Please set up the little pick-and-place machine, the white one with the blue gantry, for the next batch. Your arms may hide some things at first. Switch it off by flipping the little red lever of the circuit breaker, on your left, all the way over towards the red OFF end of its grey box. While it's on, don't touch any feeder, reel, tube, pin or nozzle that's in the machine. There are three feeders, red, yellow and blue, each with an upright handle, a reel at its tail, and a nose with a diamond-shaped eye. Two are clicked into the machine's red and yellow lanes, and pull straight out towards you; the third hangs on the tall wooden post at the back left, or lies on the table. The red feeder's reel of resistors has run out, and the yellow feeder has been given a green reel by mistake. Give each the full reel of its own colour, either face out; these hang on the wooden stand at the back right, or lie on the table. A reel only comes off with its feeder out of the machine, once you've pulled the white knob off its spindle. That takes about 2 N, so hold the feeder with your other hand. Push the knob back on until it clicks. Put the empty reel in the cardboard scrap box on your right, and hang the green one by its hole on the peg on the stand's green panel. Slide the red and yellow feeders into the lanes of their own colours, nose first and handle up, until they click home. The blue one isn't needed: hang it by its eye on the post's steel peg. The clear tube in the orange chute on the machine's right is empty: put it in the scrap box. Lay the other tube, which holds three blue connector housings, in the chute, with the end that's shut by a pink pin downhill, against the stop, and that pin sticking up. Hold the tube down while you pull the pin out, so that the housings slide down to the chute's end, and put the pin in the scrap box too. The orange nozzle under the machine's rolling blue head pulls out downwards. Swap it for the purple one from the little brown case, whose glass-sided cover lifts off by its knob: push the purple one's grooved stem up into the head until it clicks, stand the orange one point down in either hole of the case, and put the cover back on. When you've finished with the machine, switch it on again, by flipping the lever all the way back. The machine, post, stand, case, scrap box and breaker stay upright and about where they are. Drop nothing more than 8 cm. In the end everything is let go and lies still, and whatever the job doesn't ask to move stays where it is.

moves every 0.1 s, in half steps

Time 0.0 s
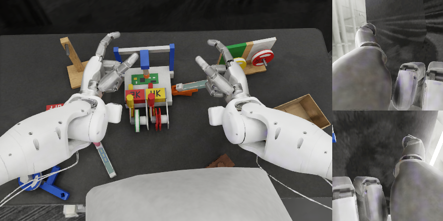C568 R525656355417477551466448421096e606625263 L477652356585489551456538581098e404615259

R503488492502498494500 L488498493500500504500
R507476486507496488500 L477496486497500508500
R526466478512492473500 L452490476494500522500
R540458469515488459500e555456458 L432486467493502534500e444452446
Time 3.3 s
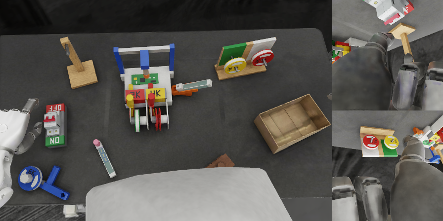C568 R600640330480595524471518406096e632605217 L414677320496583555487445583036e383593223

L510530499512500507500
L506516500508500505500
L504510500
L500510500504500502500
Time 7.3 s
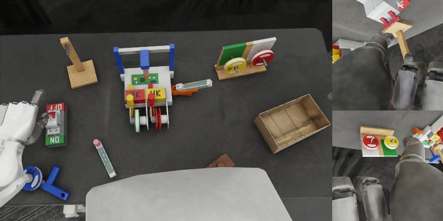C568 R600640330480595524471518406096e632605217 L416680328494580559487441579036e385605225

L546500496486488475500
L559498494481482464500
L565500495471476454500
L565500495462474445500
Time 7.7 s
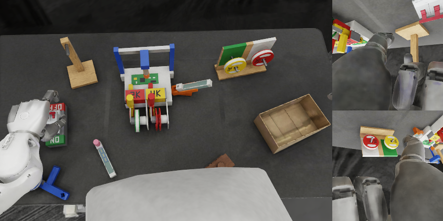C568 R600640330480595524471518406096e632605217 L428681327512589543458465584036e385606227

L557500494458474447500
L551502494456476450500
L539502493459478459500
L527502494462480467500
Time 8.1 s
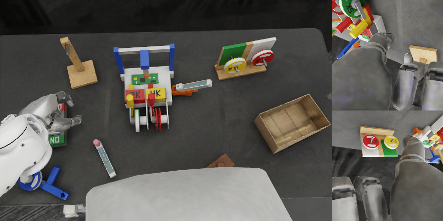C568 R600640330480595524471518406096e632605217 L437681325536591520440506580036e386608229

L518502495468484475500
L514502495471488480500
L510500495471486480500
L508496495471486482500
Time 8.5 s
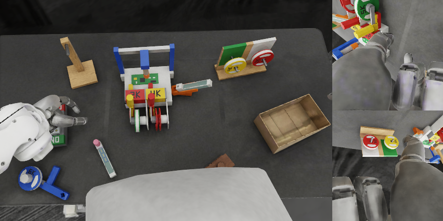C568 R600640330480595524471518406096e632605217 L441683323551586503435537567036e387605236

L506496494467484483500
L508496495465482483500
L505498488461478487500
L504502480455476489500
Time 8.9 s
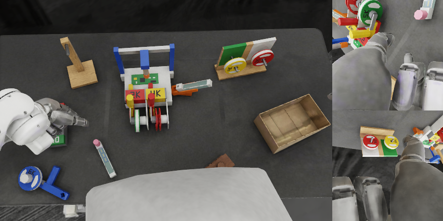C568 R600640330480595524471518406096e632605217 L442685319562577487433561542036e391592247

L498502476452468494500
L494506467452464500500
L489508461455460509500
L488514451457456513500
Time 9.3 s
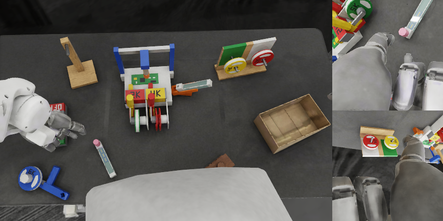C568 R600640330480595524471518406096e632605217 L439687309568570479428568490036e409573264

L478516440462450521500
L475518430466446529500e616454551
L474520424475442536500e586468533
L470522421483442541500
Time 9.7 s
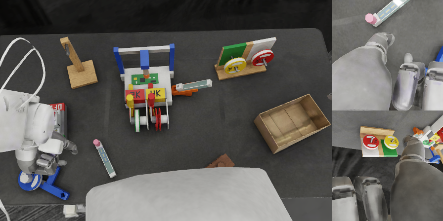C568 R600640330480595524471518406096e632605217 L434691295560579488428547449036e427564272

L470522418491442541500
L472522418499442542500
L477520428503450536500e492506499
L481520438506458533500e494514504
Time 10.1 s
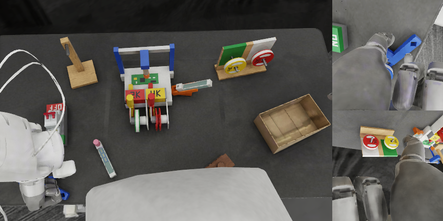C568 R600640330480595524471518406096e632605217 L427696277531595509449525418036e426564272

L485520457506468527500
L492518467504476520500
L498516480503484512500
L501514490502492506500e533510519
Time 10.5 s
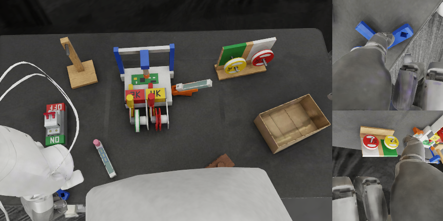C568 R600640330480595524471518406096e632605217 L425699271516597516461522411036e425568273

L502508496e533504517
hold
hold
hold
L504514502
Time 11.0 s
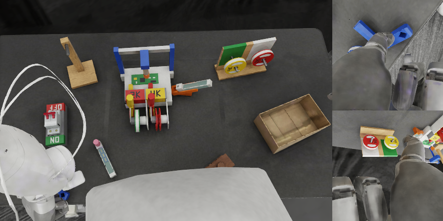C568 R600640330480595524471518406096e632605217 L425700271515597517461521410036e429569275

L506524506500504498500
L506528506
L506530504e523528518
L506526502e525524518
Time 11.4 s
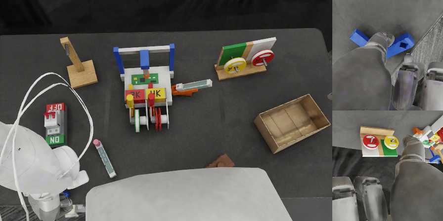C568 R600640330480595524471518406096e632605217 L426706272516597517460522411036e431574278

L506522502
L504512500498500500473
L502504498500500500473
L500500500500500500494
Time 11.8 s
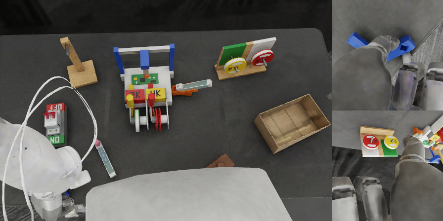C568 R600640330480595524471518406096e632605217 L426707273515597517460522411017e433576279

L500500500500500500494
L502504500500500500494
hold
hold
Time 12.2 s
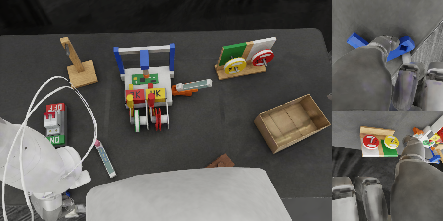C568 R600640330480595524471518406096e632605217 L426708273515597517460521411017e433576279

hold
R488506495500492500500 L500486500
R477512492500486502500 L500472500
R453526486502472506500 L500464502
R433536483503458508500 L500460500500498498490
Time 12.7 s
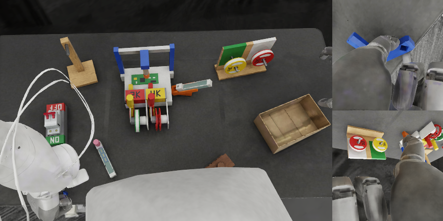C568 R592644328473594521487518402096e632605217 L426701273515597517460522411017e432570276

R427542480505452508500 L505460510507488492490
R423544482510450507500 L510460521513480489490e486456475
R435538485510460505500 L525450546517466481490e477450464
R447530488508468505500 L537440567522456474490
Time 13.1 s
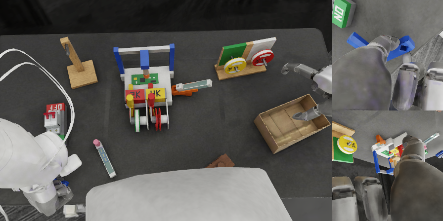C568 R577653324463591516519525405096e632605221 L430691280521593531482535408017e428560270

R464520493504480502500 L552442586525450468490
R476514496502490502500 L563446597527444462490
R488506497 L563456601527442460490
L561466601527444458490
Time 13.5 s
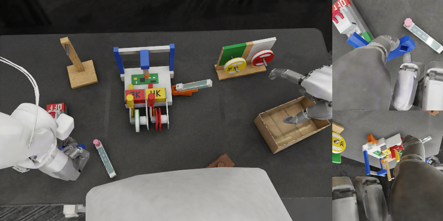C568 R573655323460591515525526407096e631604224 L443681301527576559532551420017e418557262

L549476596527448458490e428544474
L539480591525450458490e420562474
L525484590527448456490
L517488592530448454490
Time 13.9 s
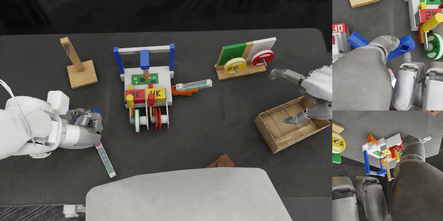C568 R573655323460591515525526407096e631604224 L452676323521552583575546452017e402572256

L497490588530448454490e424626450
L480492585529448456490e451618460
L464494581529448456490
L454494577529450458490
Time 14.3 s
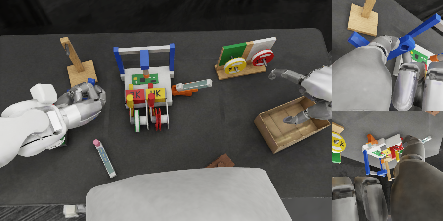C568 R573655323460591515525526407096e631604224 L449673340502529596596526490017e392593249

L447494566529458464490
L443494558527462468490
L454494547520470475490
L461500533515476481490
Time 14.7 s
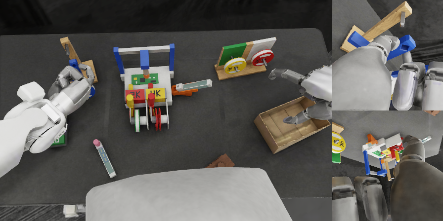C568 R573655323460591515525526407096e631604224 L436670355476511597597499524017e393610245

L476500524511482487490
L491502515507490492490
L497500508504496496490
Le500512494
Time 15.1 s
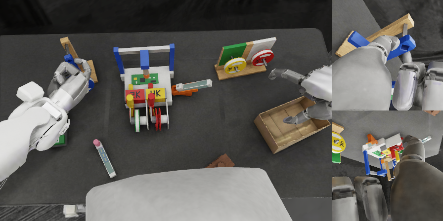C568 R573655323460591515525526407096e631604224 L434670358470507595595493530017e394615245

Le500508494
hold
hold
hold
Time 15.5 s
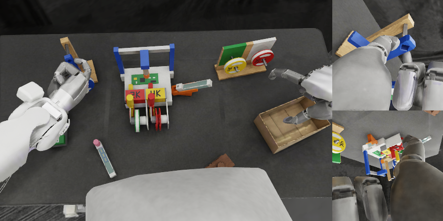C568 R573655323460591515525526407096e631604224 L434670358470508595595493530017e394616245

L497500508
L495504516
L497502518502502500490
L499500516e508526495
